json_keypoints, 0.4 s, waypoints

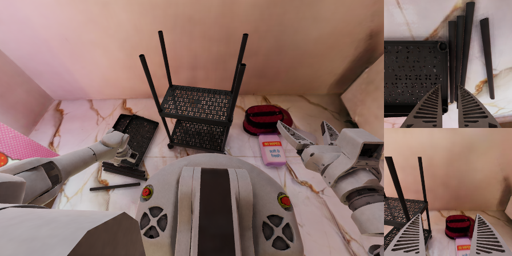R 339 -263 539, 94 -1 -35, 0 -100 2, 119. L 364 539 96, 6 41 -91, -98 18 2, 35. Base. Head 5 56. Camera 39 32 950, 56 9 -82, 7 -100 -6
{"right": {"points": [227.0, -262.3, 581.0, 339.2, -193.7, 537.2, 339.4, -332.2, 540.1]}, "left": {"points": [356.6, 490.0, 205.6, 336.9, 543.8, 96.6, 390.8, 533.7, 95.7]}, "base": [0.0, 0.0, 0.000], "head": [0.096, 0.970]}

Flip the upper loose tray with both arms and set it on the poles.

{"right": {"points": [227.1, -262.3, 580.9, 339.2, -193.6, 537.1, 339.5, -332.2, 540.0]}, "left": {"points": [361.2, 507.0, 168.6, 341.8, 561.0, 59.5, 396.9, 550.4, 58.9]}, "head": [0.096, 0.968]}
